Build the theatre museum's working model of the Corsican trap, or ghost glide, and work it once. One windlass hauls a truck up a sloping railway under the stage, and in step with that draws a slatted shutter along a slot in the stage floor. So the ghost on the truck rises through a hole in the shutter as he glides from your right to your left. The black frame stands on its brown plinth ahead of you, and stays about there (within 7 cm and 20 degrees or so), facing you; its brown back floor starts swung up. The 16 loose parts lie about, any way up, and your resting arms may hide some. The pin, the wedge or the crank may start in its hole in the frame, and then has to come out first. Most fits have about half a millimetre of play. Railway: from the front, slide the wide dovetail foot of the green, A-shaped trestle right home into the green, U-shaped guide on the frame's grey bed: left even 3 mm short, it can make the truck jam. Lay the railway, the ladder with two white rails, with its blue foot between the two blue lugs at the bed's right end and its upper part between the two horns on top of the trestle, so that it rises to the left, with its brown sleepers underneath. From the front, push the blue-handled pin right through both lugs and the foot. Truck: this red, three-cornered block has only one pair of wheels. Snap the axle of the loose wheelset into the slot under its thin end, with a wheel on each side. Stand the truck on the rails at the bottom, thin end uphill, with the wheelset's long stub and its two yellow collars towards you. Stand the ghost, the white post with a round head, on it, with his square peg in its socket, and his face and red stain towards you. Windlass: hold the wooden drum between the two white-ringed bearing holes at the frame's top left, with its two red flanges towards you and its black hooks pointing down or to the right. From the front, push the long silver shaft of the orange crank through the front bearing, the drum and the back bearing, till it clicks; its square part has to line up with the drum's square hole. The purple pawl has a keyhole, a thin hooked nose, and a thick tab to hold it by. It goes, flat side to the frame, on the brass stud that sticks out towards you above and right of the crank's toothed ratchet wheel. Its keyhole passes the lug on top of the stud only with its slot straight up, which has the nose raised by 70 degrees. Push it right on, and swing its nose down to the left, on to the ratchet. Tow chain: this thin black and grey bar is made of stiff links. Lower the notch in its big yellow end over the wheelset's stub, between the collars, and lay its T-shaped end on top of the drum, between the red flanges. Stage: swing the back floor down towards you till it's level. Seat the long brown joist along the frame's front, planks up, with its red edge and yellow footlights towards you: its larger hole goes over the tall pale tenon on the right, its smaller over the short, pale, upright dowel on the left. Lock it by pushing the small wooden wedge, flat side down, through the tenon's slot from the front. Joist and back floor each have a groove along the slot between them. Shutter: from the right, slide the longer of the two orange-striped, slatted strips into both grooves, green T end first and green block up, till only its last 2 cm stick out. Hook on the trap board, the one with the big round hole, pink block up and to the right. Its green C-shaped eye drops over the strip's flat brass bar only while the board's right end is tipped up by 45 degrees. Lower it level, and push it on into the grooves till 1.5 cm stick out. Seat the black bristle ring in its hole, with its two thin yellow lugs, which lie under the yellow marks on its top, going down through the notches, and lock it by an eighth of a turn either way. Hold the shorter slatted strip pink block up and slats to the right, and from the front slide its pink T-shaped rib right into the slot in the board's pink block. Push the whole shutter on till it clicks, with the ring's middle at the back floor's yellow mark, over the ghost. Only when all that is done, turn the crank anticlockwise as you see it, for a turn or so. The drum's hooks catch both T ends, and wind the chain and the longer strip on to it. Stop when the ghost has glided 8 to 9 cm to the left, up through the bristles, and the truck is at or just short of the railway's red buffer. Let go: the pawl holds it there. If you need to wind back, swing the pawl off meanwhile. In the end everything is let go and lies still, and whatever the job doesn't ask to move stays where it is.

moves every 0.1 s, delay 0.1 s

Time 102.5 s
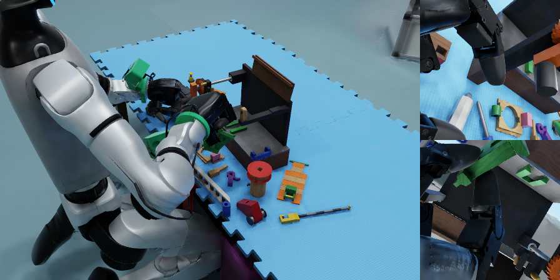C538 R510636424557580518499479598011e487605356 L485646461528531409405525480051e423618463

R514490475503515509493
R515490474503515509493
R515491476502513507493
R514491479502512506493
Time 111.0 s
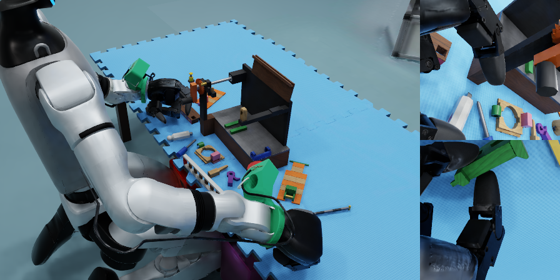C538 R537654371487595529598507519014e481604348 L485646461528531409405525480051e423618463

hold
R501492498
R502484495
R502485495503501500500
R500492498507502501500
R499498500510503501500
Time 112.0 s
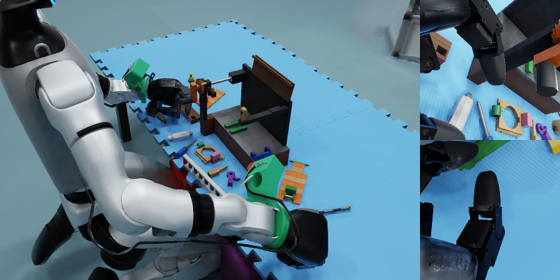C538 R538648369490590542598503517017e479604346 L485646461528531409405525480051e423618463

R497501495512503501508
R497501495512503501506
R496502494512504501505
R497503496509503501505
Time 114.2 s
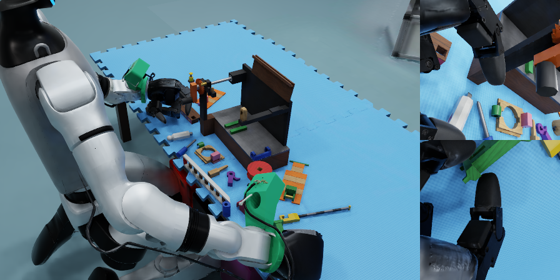C538 R537653369491581558599501514020e479607349 L485646461528531409405525480051e423618463

R500504504499498499494
R500503503
R500502503
R500501503499498500482
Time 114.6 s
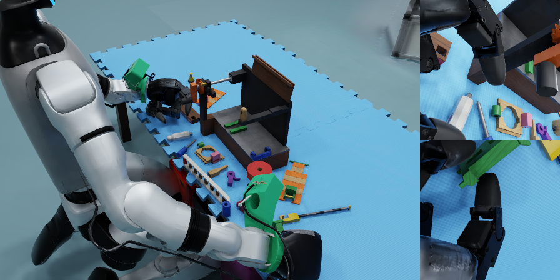C538 R537654370491581558599501514020e480608350 L485646461528531409405525480051e423618463

R500500503499498500482
R500500503499499500489
R500500503499499499493
R500500503500499499493
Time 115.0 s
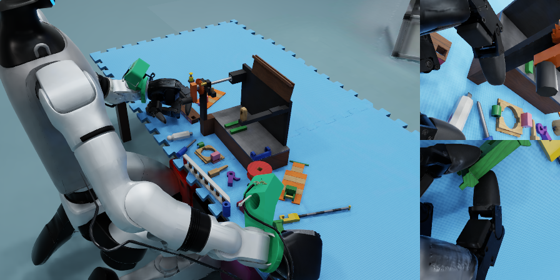C538 R537654371491581558599501515011e480608350 L485646461528531409405525480051e423618463

R500500501500499500493
hold
hold
hold
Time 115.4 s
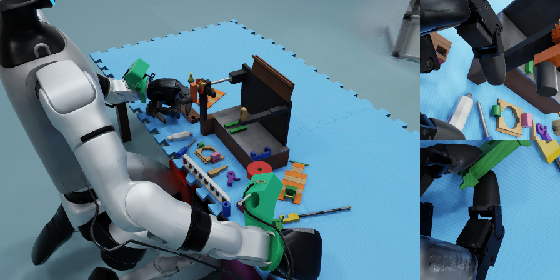C538 R537654371490581558599501516011e480608350 L485646461528531409405525480051e423618463

hold
R500492499
R500484499
R500479505498497498493
R502477512498494496493
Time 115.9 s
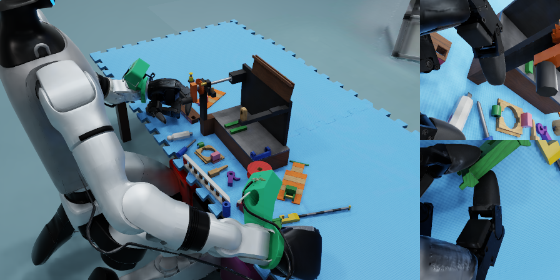C538 R536651370489583555598501518011e479606348 L485646461528531409405525480051e423618463

R501480517495489493493
R500483519492486492493
R497486520490485491493
R497485520490485491493
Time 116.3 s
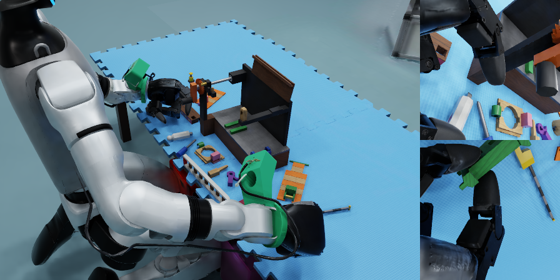C538 R536645376488588547594496533011e479604346 L485646461528531409405525480051e423618463

R497486519492486491493
R497487517492487491493
R497489515493488492493
R497489513494489492493
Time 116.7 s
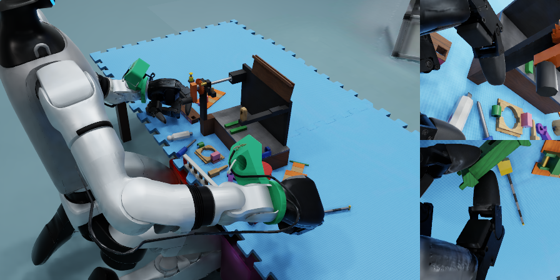C538 R535642382489593535587492549011e480602345 L485646461528531409405525480051e423618463

R497490511495491493493
R497491511496492494493
R497491510496493494493
R497493509496494494493
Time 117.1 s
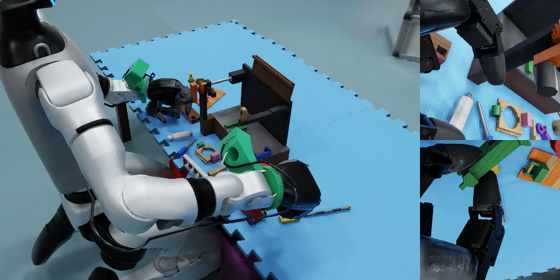C538 R533640386490595529580490559011e481600345 L485646461528531409405525480051e423618463

R497493509496493494493
R497494509496493494493
R496494509496492494493
R494494510495492493493
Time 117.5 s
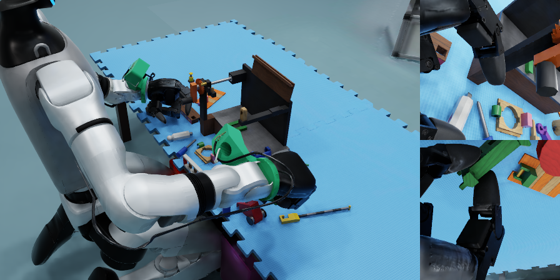C538 R531639388493597523575490566011e481599345 L485646461528531409405525480051e423618463

R493496511495491493493
R492497512495491492493
R491499511495491492493
R491499511495491492493
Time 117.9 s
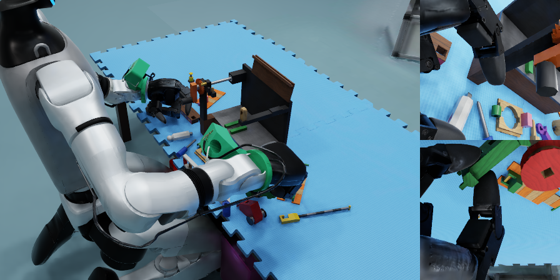C538 R527639392497599515565490575011e481599344 L485646461528531409405525480051e423618463

R490500511495491492493
R489501512495490492493
R488500514496489491493
R486501515496488491493
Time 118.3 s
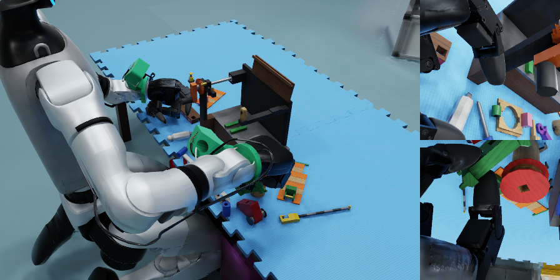C538 R523640396503600508554491584011e481599344 L485646461528531409405525480051e423618463

R486500516497489491493
R487499516498489491493
R489498515499490492493
R490498515500491492493
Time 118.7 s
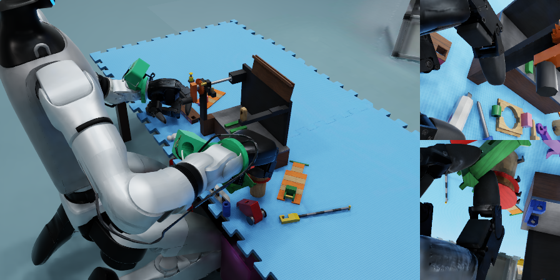C538 R518641400511599504541491591011e481600345 L485646461528531409405525480051e423618463

R490498515501492493493
R491497515501493493493
R492497515501492492493
R492497517502492492493
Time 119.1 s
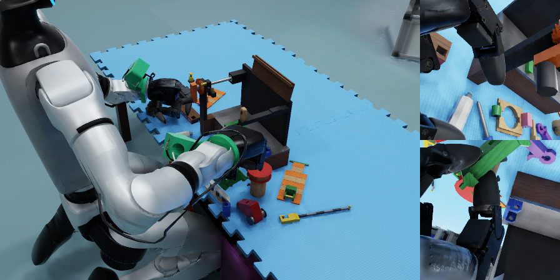C538 R515642404518598505531490594011e481601346 L485646461528531409405525480051e423618463

R491497519502491491493
R491497521502490491493
R490497521502490490493
R490498521502490490493
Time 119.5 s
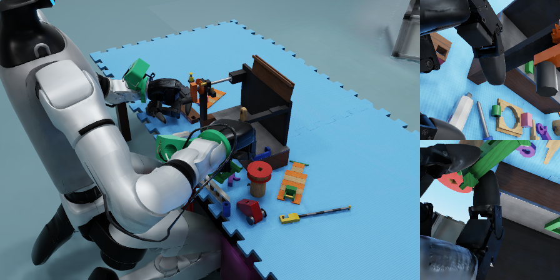C538 R512642410526596508519487597011e482603348 L485646461528531409405525480051e423618463

R489498522503489490493
R490497522503489490493
R491497521502490490493
R491498520502490491493
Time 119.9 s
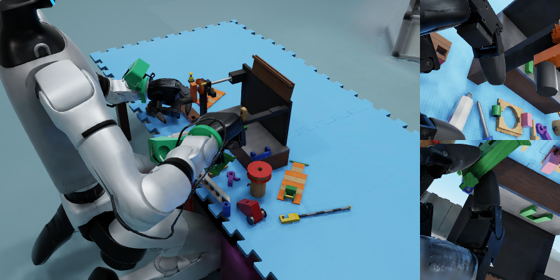C538 R509642416534593512507484599011e482605351 L485646461528531409405525480051e423618463

R492497519502491491493
R493497519502491491493
R495496519502491490493
R496496519502491490493
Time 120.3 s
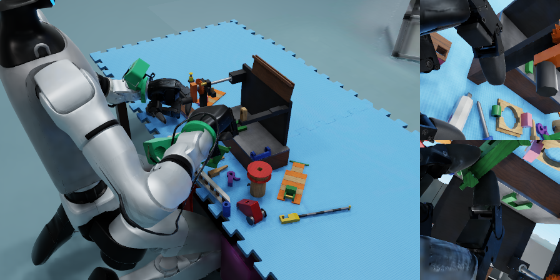C538 R507642423543588518493484598011e484607355 L485646461528531409405525480051e423618463

R496496518501492491493
R496496518501493491493
R497496519501493490493
R498495519501492490493
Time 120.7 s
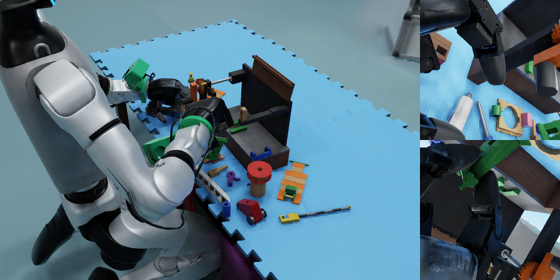C538 R507641428551583522482486597011e486608358 L485646461528531409405525480051e423618463

R499495519500492489493
R498495519500492489493
R498495520500492489493
R498495519500492489493
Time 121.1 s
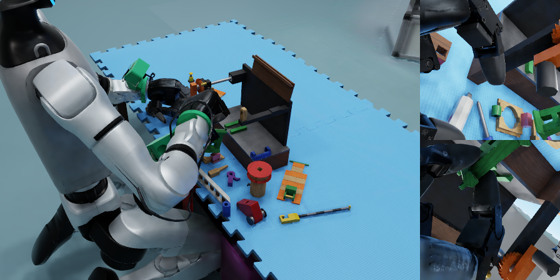C538 R507640434559577525472490595011e487609363 L485646461528531409405525480051e423618463

R499495515500493491493
R498496513501494493493
R498495512501495494493e499504508
R498495513501495494493
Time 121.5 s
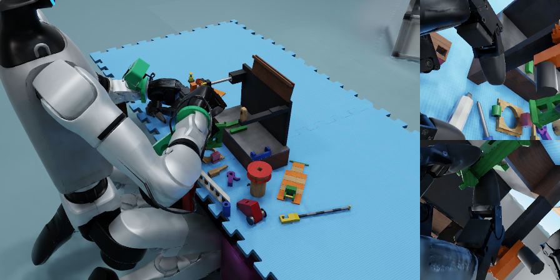C538 R507640438564572528464495593011e489609366 L485646461528531409405525480051e423618463

R500493510502497494493
R501494509501497494493
R500492511502496494493
R499493512501496495493
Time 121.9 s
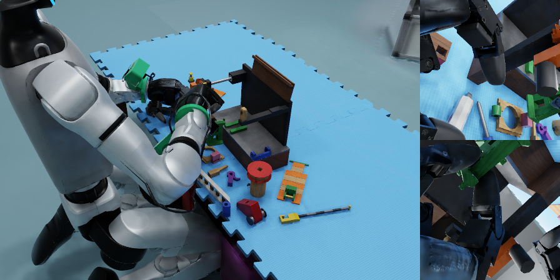C538 R507640439567568529461499592011e489610368 L485646461528531409405525480051e423618463

R498495508502497497493
R498496506
R498495505
R499496504
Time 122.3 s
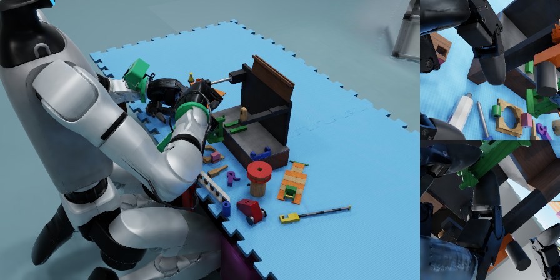C538 R508639441569566531458500591011e489609369 L485646461528531409405525480051e423618463

R498495504
R498495504
R499496504
R499496503
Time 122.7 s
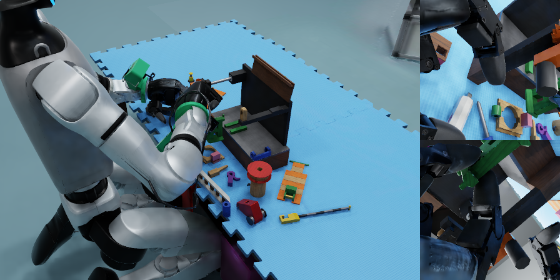C538 R507639441568566532458500591011e489610369 L485646461528531409405525480051e423618463

R500497502
R501497501
hold
hold
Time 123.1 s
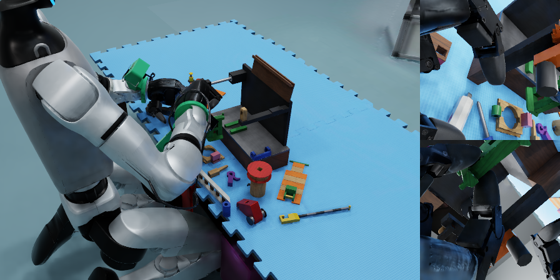C538 R507639442568565533458499591011e489610369 L485646461528531409405525480051e423618463

hold
R500499503499499498493
R500499505499498496493
R500500504499498496493
R499504500
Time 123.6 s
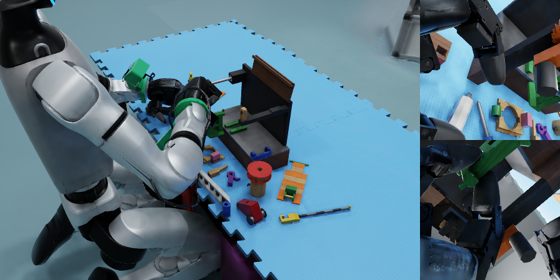C538 R507637443570563534457500590011e489609370 L485646461528531409405525480051e423618463

R499504499
R499503499
R499503499
R499503499
R500502499
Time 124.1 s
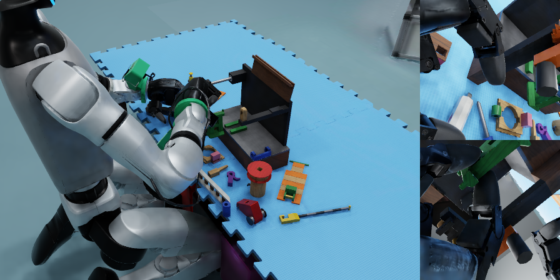C538 R507638443571562534456501590011e489609370 L485646461528531409405525480052e423618463

hold
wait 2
R501501500502501498493
R502500501504502496493
R504499502504502496493
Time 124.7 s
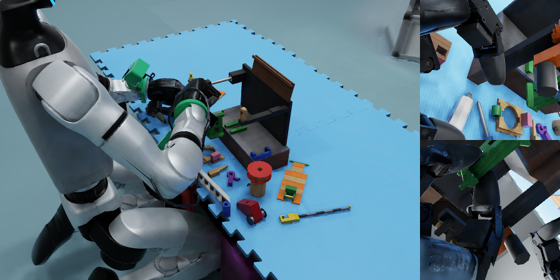C538 R507638443572561534457500590011e489610370 L485646461528531409405525480052e423618463

R505498503503501498493
R506499503
R506499503
R507498504e506494505
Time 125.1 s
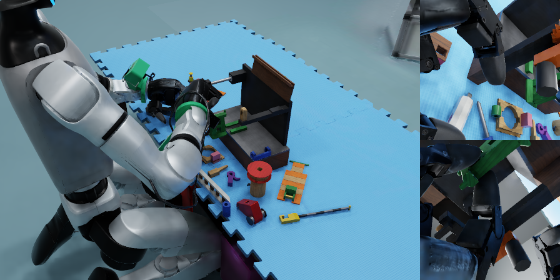C538 R509638444573559535457500590011e489610371 L485646461528531409405525480052e423618463

R506498504e507493505
R505499503
R505501502
R505500502
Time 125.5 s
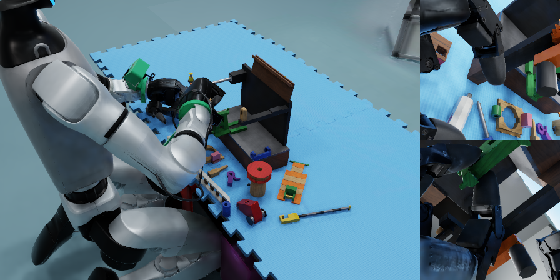C538 R511638445573558536456499590011e491609372 L485646461528531409405525480052e423618463

R504500501
R503501500
R502501499
R502501499
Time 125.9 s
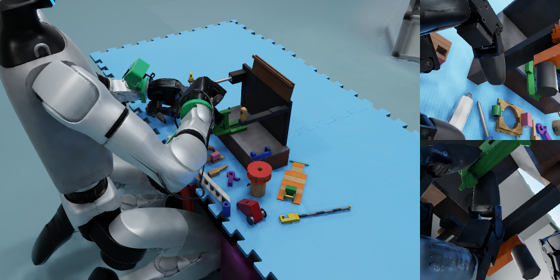C538 R511637446573558536456498590011e491608373 L485646461528531409405525480052e423618463

R502501499
R502501499
R502501499
R502501499
hold
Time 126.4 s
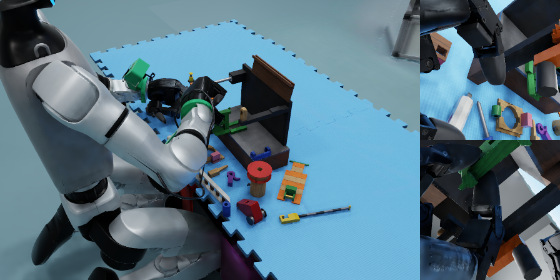C538 R511637446573558536457498590011e491609373 L485646461528531409405525480052e423618463

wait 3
R502502499502500497493
R502502499506500494493
R504502500505500494493
R504501502503500496493
R505501502
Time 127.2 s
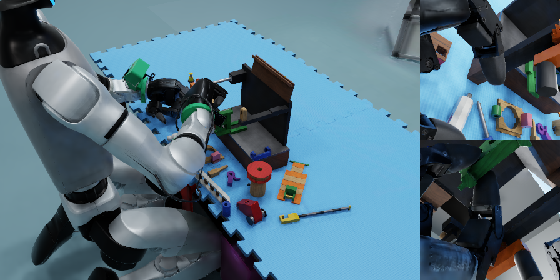C538 R513638446576553538458495590011e490609373 L485646461528531409405525480052e423618463

R505501503
R503501502
R503501501e504495503
Re504496502
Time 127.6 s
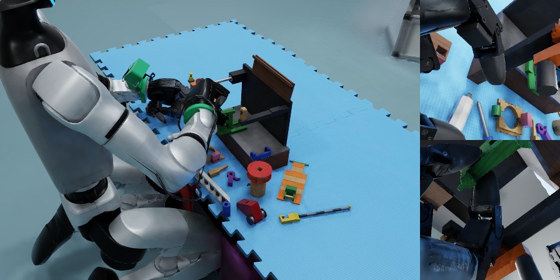C538 R514638447576551540457495590011e490609374 L485646461528531409405525480052e423618463

hold
hold
hold
hold
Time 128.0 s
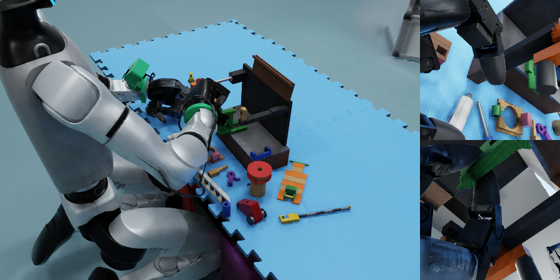C538 R514638447576551539457495590011e491609374 L485646461528531409405525480052e423618463

R498501499501500498493
R496502498502500495493
R495502498504500493493
R494502497504500492493
R495502498503500494493
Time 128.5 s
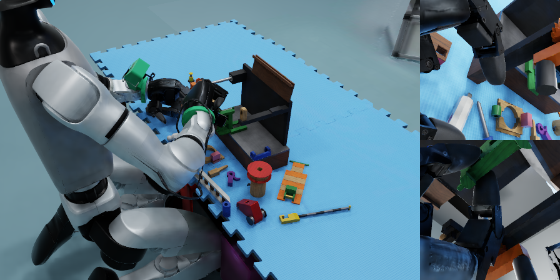C538 R513638446580546540458494591011e490610374 L485646461528531409405525480052e423618463

R496501498501499497493
R497501499e502497500
R497501499
R498501499
